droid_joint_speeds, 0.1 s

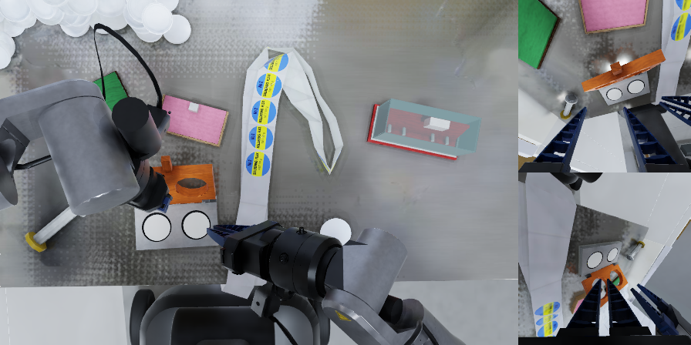R joints -7 -35 30 -127 128 -64 -57, 261 16 96, 17 70 -69, -24 71 66, 10. L joints -81 52 -75 -101 91 85 45, 318 139 134, -15 5 -99, -36 -93 0, 66. Camera 315 -28 839, 6 -4 -100, -1 -100 4

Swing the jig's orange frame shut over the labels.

[0.34, -0.45, -0.47, -0.23, -0.58, 0.01, 0.06, 0.90, -0.17, -0.45, 0.04, 0.92, 0.06, 0.05, -0.15, 0.73]
